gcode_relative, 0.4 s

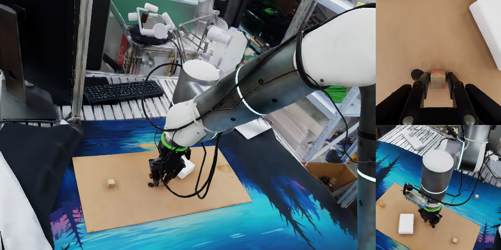R 583 82 19, 0 0 -100, 1 -100 0, 28. Camera -45 476 812, 68 -45 -58, -34 -89 29

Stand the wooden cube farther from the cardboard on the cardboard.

G91 G1 X-1.3 Y-0.2 Z21.8 A-0.1 B0.3 C-0.1 S48.2
